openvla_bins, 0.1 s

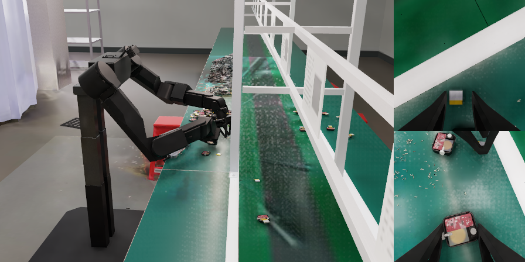R 75 55 2066, 20 55 81, 94 13 -32, 44. L 160 17 2177, 29 95 12, -57 27 -78, 33. Camera 785, 0 -94 -34

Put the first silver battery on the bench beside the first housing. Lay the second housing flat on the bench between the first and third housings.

129 128 128 128 128 128 0 127 123 130 129 128 126 86
